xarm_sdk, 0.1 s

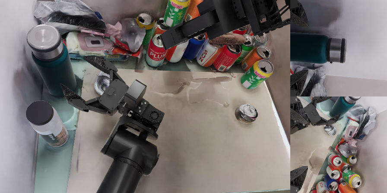R 453 54 350, 39 19 -90, 43 -90 -1, 92. L 491 302 160, 57 82 7, 82 -58 6, 92. Camera 154 203 706, 42 -15 -89, -7 -99 14
right.set_servo_cartesian([453.0, 54.4, 350.1, -179.7, -26.0, 25.3])
right.set_gripper_position(847)
left.set_servo_cartesian([490.8, 302.5, 159.9, 39.7, -84.8, -164.8])
left.set_gripper_position(846)

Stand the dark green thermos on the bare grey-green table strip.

right.set_servo_cartesian([453.0, 54.7, 350.1, -179.6, -26.0, 25.3])
left.set_servo_cartesian([485.6, 296.9, 153.9, 37.9, -85.7, -163.0])
left.set_gripper_position(850)
